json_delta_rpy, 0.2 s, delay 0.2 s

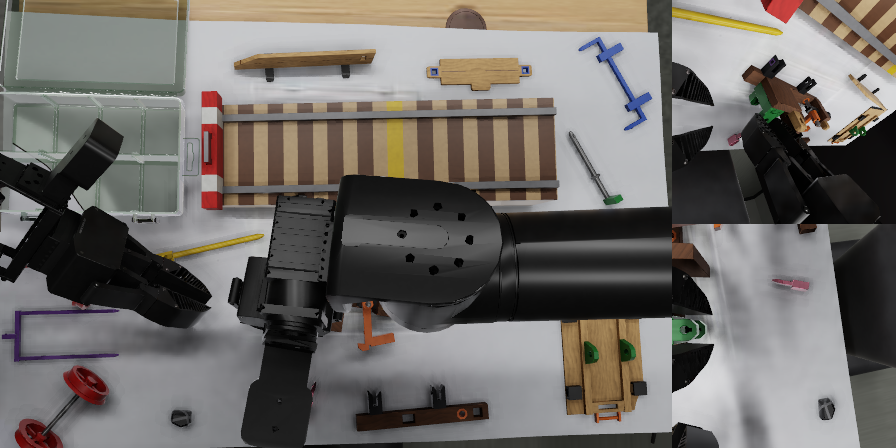R 235 -2 55, -25 5 -97, 16 99 1, 24. L 251 89 58, -45 -79 -42, -62 -7 78, 17. Camera 295 -1 699, 7 -10 -99, -1 -100 9

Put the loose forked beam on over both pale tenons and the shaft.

{"right": {"position": {"x": 1.6, "y": 0.1, "z": 5.9}, "rotation": {"roll": 0.0, "pitch": -0.2, "yaw": 0.1}, "grip": 0.35}}
